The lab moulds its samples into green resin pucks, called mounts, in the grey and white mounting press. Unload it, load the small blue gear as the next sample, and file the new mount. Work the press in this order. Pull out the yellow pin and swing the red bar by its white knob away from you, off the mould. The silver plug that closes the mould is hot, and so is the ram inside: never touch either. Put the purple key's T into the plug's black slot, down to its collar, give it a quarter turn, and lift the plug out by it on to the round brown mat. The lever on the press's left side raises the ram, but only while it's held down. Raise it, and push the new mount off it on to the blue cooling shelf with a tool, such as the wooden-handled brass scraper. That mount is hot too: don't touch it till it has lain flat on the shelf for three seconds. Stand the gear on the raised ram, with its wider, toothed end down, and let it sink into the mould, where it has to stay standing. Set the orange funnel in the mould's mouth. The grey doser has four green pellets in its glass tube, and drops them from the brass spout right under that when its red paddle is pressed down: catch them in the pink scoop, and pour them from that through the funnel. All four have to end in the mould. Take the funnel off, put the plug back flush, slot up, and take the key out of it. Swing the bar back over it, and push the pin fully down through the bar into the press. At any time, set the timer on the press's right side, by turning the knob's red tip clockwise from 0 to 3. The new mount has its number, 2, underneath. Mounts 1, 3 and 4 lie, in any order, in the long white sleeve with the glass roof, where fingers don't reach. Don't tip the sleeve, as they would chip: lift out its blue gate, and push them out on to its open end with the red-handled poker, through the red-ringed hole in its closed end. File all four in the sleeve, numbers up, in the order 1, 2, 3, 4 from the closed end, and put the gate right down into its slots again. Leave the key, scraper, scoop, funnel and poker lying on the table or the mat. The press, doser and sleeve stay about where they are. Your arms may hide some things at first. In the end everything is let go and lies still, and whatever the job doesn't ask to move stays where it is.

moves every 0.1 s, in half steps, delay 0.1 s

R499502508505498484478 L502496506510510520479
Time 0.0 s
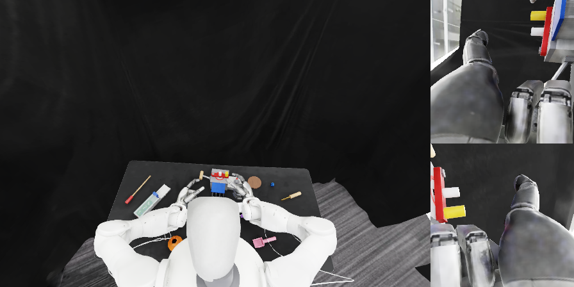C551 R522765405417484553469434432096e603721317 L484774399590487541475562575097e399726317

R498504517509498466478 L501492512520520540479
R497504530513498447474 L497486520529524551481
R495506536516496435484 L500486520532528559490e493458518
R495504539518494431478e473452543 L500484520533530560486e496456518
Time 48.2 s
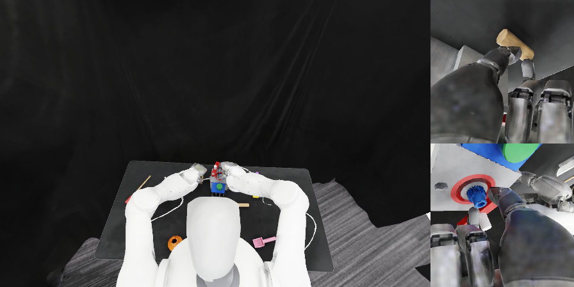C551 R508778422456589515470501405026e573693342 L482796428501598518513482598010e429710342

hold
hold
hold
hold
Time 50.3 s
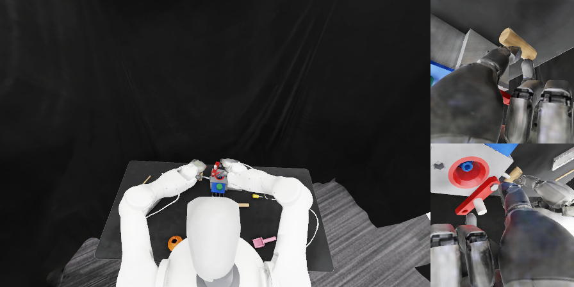C551 R509770421456589515470501405052e573685341 L482785427502599517514483598010e425703342

L501466502
Re490488500 L501450502
Re488488501 L491456472501502502507
L485466441501504504507
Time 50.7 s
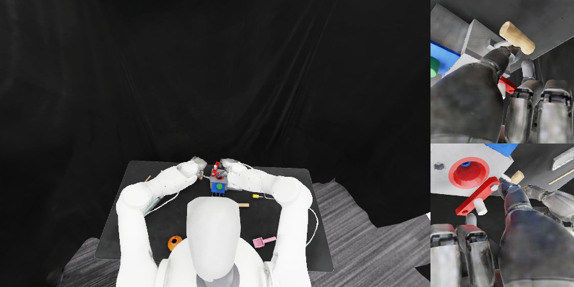C551 R509770421456589514470501405053e572684341 L483778426502599517514483598010e422699341

L473480415500506507512
L469490393500510507509
L462496388496512505512
L465496391495512504508
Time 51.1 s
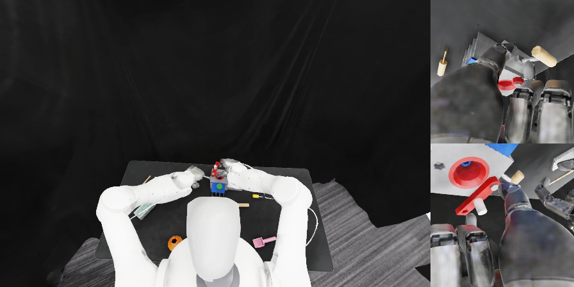C551 R509770421457589514470501405053e572684341 L478775402499599515523485596025e406691333

L462498391494510505511
L462500391492510503508e443480445
L462502391489510498510
L460504392486510495507
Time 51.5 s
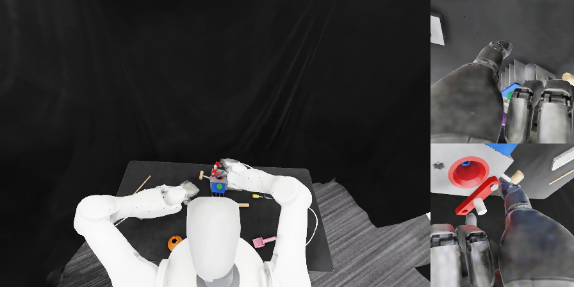C551 R509770421456589515470501405053e571684341 L471775380498600510531491595036e395688322

L456508393484510492511
Re491490502 L456510393484510489508
Re490490500 L453516395481510482513
L450520398479510476510
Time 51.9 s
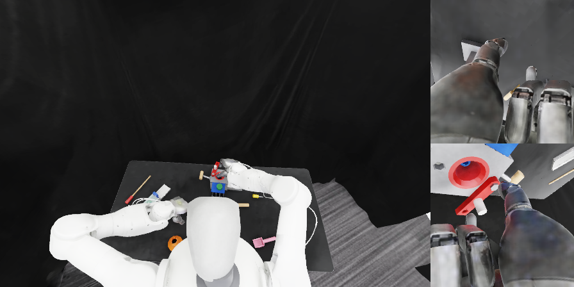C551 R509770421456589514470501405053e571683342 L463778356506600497540500592049e382690304

L452522411481508469511
L453526422482508463508
L452534444484508459500
L451540462485508454500
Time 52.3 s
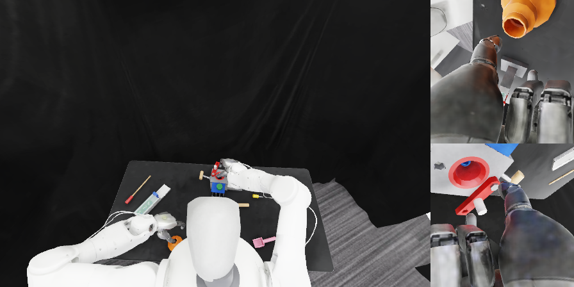C551 R509770421457589514470501405053e570683342 L452784336534592480548502588062e375696282

L471524482492504473500
L492508496
hold
hold
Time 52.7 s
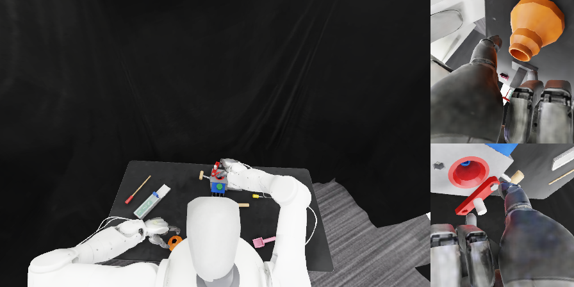C551 R509770421456589515470501405053e570683342 L449787334544587476550499587062e375696282

hold
L501518502500502503500
L504538502
L504536499
L503526498
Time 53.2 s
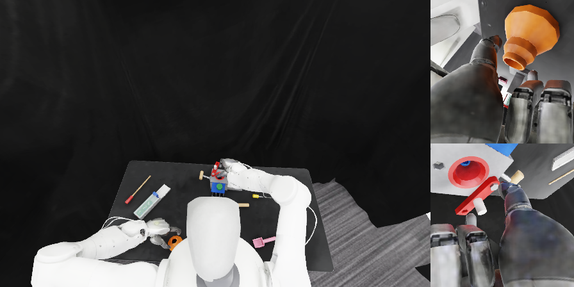C551 R509770421456589515470501405053e570683342 L449792334543587475551499586062e376696288

L503516498
L502510499
L501504502500500500467
L500502503500500500467
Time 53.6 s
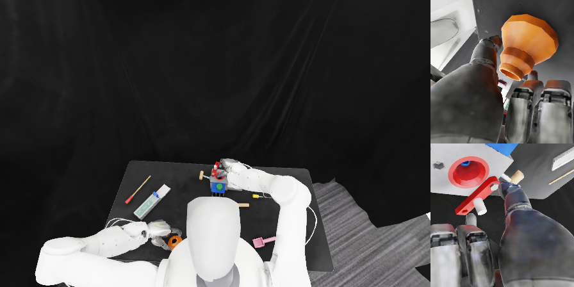C551 R509770421456589515470501405053e570683342 L450795333542587475551500586044e377696292

L498500501500500500487
L500500500500500500492
L500500500500500500492
L500500500500500500492
R494480469513492520516 L500466500
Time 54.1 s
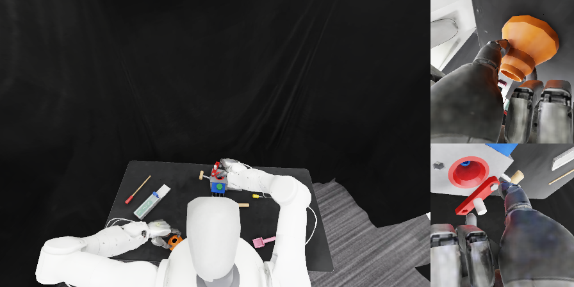C551 R509770421456589515470501405053e572683341 L450795334543587475551499586042e377696291

R490460440525486539516 L500430500
R493450425528484547517 L510410520496494488490
R489446420530480553510 L524404537493490475490
R489446420530480553513 L538404554489488463490
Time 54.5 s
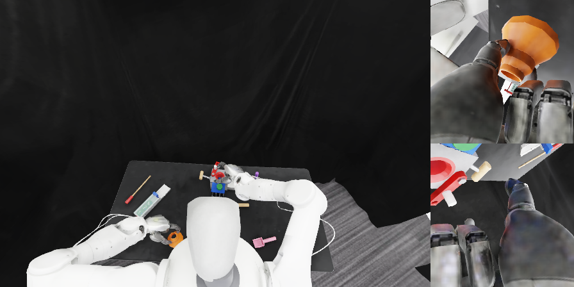C551 R506761408431569522479511403073e585684336 L452780336548584474549499587042e375696282

R491448422530482550509 L547404565486486453490
R491452426529484548511 L548414566485484451490
R492456430527484545508e550586457 L547424565485484451490
R493458435524484542500e542588456 L539444551488488461490
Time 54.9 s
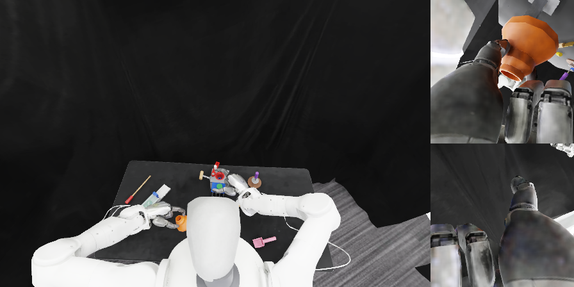C551 R503749392408532522486527405088e599696328 L461760350577559474537493593042e376695288

R494460439523486540500 L529462538491492472490
R496478465513494523500 L535462546486490463490
R501498492 L545454559484486452490
Re508522484 L560446582477480434490e534626522
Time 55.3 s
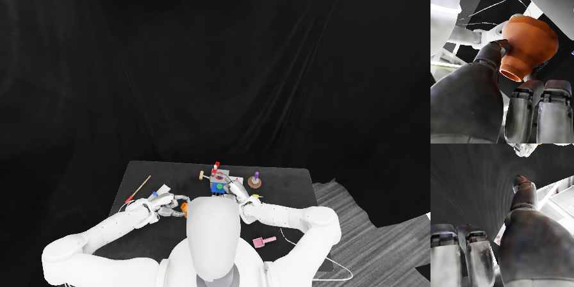C551 R502743382402509518487536408090e604709322 L469750360590537477528491595042e379705293

Re510528480 L571444599474474419490e556648530
L574464604471472416490e589672528
L573490593476476425490
L543498550486488458490
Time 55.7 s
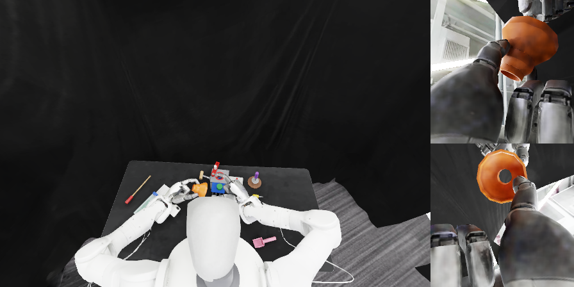C551 R502743382402509518487536408090e605712320 L483741380598482492508498600042e390731298

Re506518488 L514498509496498488490
Re504516489
hold
hold
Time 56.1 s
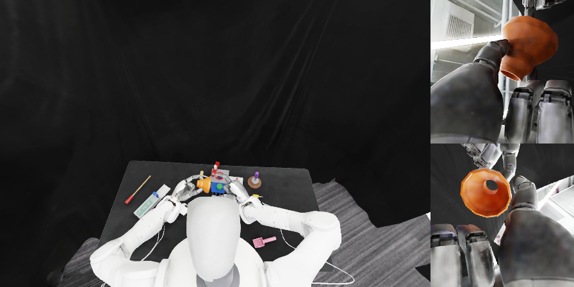C551 R502743382402509518487536408090e605714319 L486741384596471496505502600042e398741300

hold
hold
hold
hold
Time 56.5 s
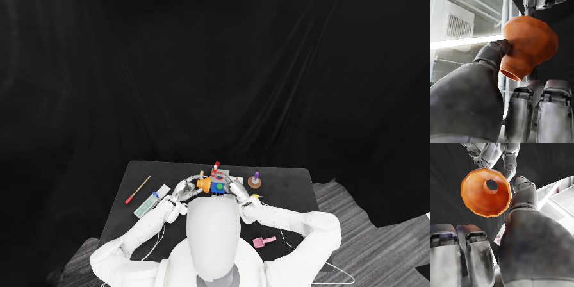C551 R502743382402509518486536408090e605714319 L486741384596471496505502600042e398741300

hold
R479502506500500497500
R460502510501500494500
R458500507
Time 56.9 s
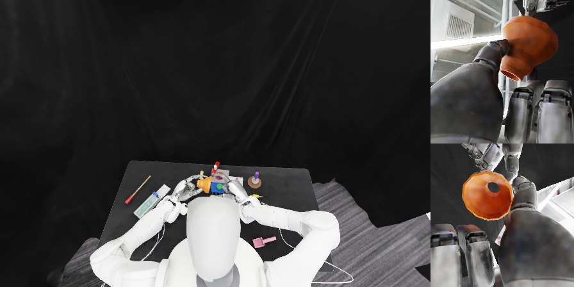C551 R498743383402511518487536408090e603715321 L486741384596471496505502600042e398741300

R462502506e481530505
R480502503500500500471e493534490
R497502500498502501471
R501500502500500500488
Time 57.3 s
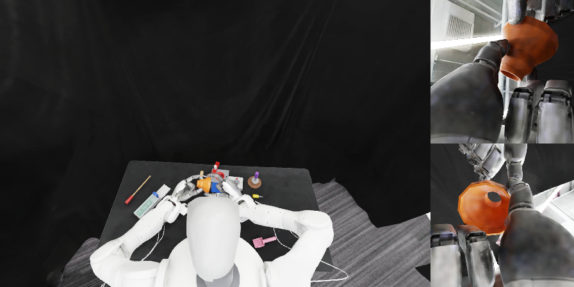C551 R493743384402511518487536408075e600718322 L486741384596471496505502600042e398741300

R501500502500500500491
R500500500500500500491
R501500502500502500491
hold
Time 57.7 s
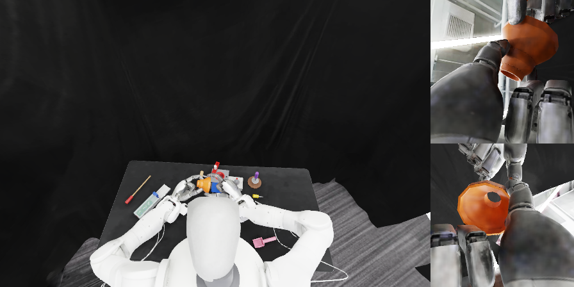C551 R493743384402511518487536408074e600718322 L486741384596471496505502600041e398741300

hold
hold
L500500500500500500522
L500500500500500500522
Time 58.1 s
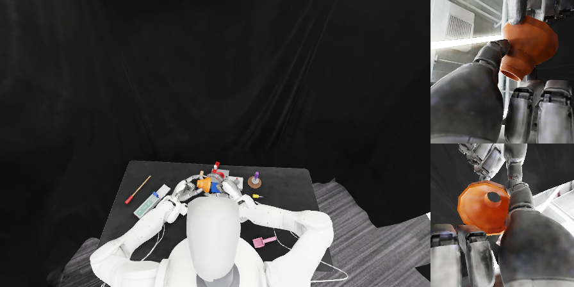C551 R493743384402511518487536408074e600718322 L486741384595471496505502600044e398741300

L500500500500500500514
hold
hold
hold
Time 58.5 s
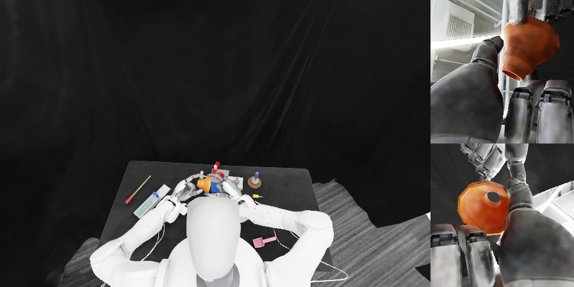C551 R494744384402511519487536408074e600718322 L486741384595471496505502600058e398741299

hold
L480506500
L460512500
R507508520507492477490 L456518501
R518518539515484451490e509462508 L456516501
R523518550521482441490e504454512 L474510499
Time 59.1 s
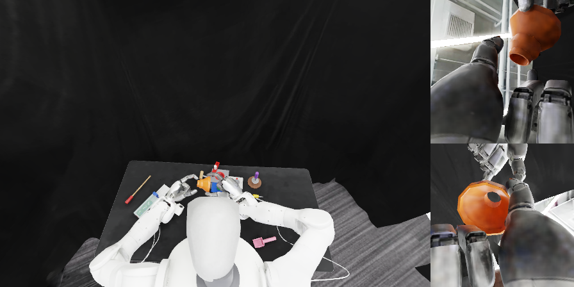C551 R495746388405528513500543410074e600713324 L477743384595471496504501600058e399744295

R524520552520480440490 L494504499
R523520553520478437490 Le519522485
R523520553522478433490 Le524526482
R523522553522478433490
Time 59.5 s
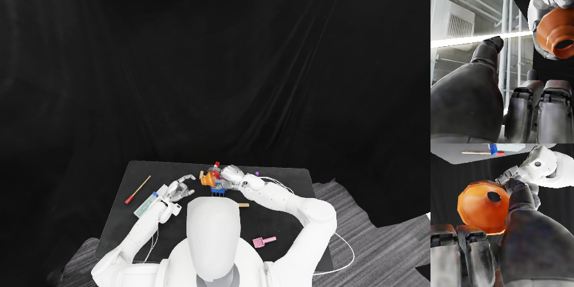C551 R500751399427568507537548420074e597702329 L476744384595470496504502600058e401747292

R523522553522478433490
R523522553522478433490
R521520554523478435490 Le527526482
R521520554522478433490 Le530530480
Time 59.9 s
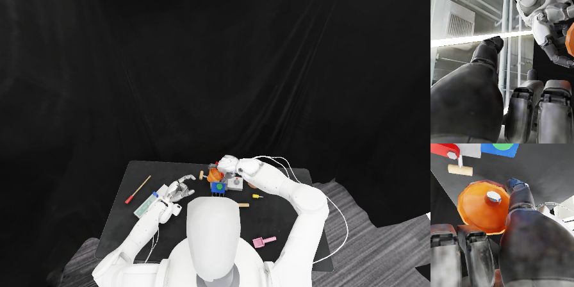C551 R506756411468594513570533436074e586691336 L476744384596471496505501600058e402748291

R521522554522478433490
R520522553523478435490
R520522550521480436490
R509528528512488463490 Le526522485
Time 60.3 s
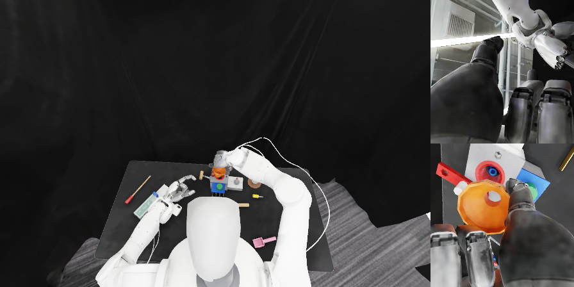C551 R511760421508596526587506451074e572685341 L476744384595470496505502600058e405751289

R499538508503496488490e465508507 Le528524484
R501526502e482504503
R497504500
hold
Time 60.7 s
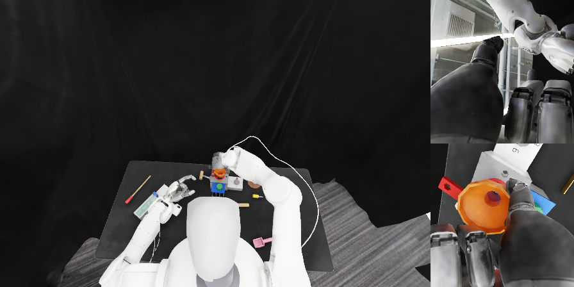C551 R512766423518594529589497454074e564685343 L476744384595471496505502600058e407753288

hold
hold
hold
hold
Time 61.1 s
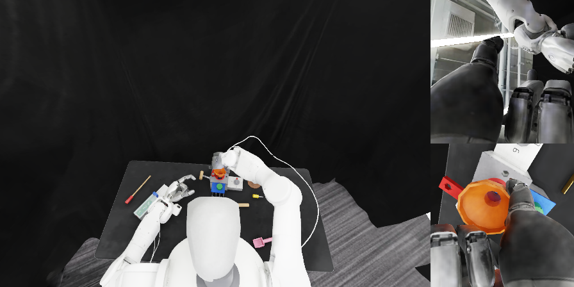C551 R512766424518594529589498454074e564685343 L476744384595470496504502600058e408753287

hold
hold
R500508500501500502490
R497516500502498503490
R497518500
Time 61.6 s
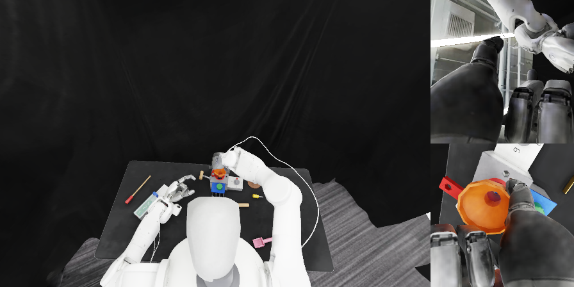C551 R512766424517594530589499454074e564686343 L476744384595471496504502600058e408754287

R499518498
R499516498
R500514500
R500512500
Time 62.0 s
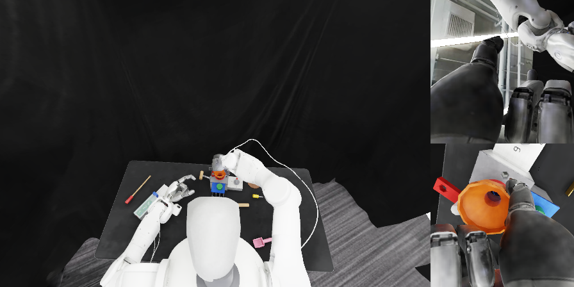C551 R511770423516594530589499454074e564688343 L476744384595471496504502600058e408754287

R499510498
R500506500502500499521
R500502500502500499521
R500500500500500500514
